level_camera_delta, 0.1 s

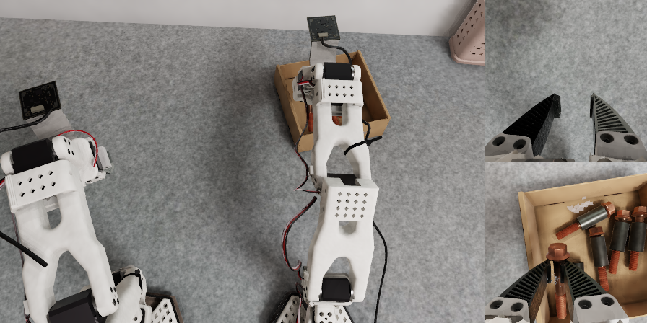R 127 491 330, 1 90 43, 100 -4 6, 11. L -183 441 177, -12 95 29, 92 0 38, 27. Camera 557, 2 92 40, 100 -2 0

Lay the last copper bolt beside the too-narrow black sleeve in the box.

R501511499495500500489 L500500500500500500501
